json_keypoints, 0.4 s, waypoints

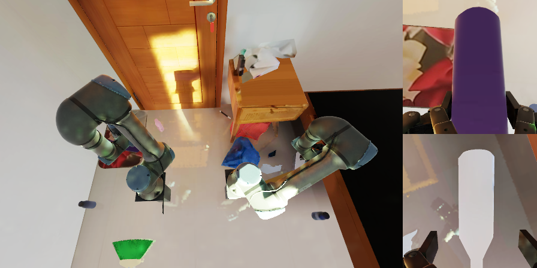R 195 -853 148, 16 -6 -99, -37 -93 -1, 88. L 291 490 359, -4 23 -97, -100 -10 1, 59. Camera -196 -46 1429, 46 0 -89, -4 -100 -2
{"right": {"points": [176.0, -846.3, 266.7, 214.7, -803.0, 148.8, 175.4, -903.2, 148.2]}, "left": {"points": [295.5, 462.1, 476.0, 251.7, 486.1, 359.9, 330.6, 493.9, 358.8]}}

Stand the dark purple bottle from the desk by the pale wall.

{"right": {"points": [176.1, -846.2, 266.9, 215.0, -803.0, 148.9, 175.5, -903.1, 148.4]}, "left": {"points": [223.4, 571.6, 399.4, 197.8, 618.8, 290.2, 237.9, 621.9, 289.6]}}
